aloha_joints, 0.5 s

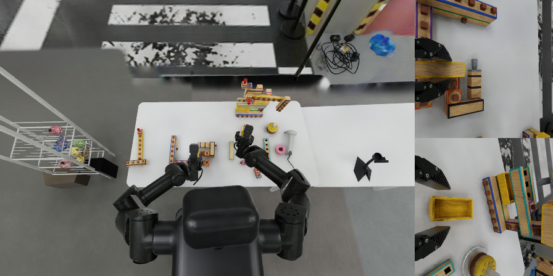R joints -36 -31 63 -77 -83 5 -55, 571 -228 64, 67 -23 -71, -33 -94 -1, 69. L joints -21 35 -55 -108 78 28 63, 424 92 83, 59 -3 -80, -5 -100 0, 31. Camera 47 22 1337, 37 0 -93, -2 -100 -1
[-0.370, 0.616, -0.951, -1.883, 1.360, 0.497, 1.101, 0.29, -0.635, -0.550, 1.096, -1.348, -1.441, 0.085, -0.962, 0.65]

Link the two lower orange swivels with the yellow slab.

[-0.369, 0.611, -0.953, -1.871, 1.351, 0.492, 1.091, 0.00, -0.635, -0.550, 1.096, -1.348, -1.441, 0.085, -0.962, 0.66]
